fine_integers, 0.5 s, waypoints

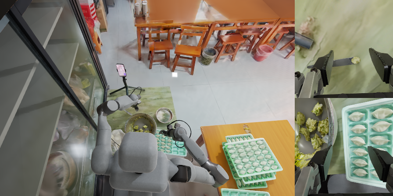R 357 -158 163, 22 38 -90, -12 -90 -42, 55. L 640 134 91, 18 5 -98, -63 -76 -15, 53. Camera -116 -40 1495, 54 3 -84, 7 -100 1
35703,-15783,16301,-27013,2340,-2711,5513,64046,13440,9068,-28432,10365,-2287,5268

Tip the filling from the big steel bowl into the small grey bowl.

36826,-12753,15727,-26956,3805,-35,5372,59540,12961,12940,-28665,14530,554,5390
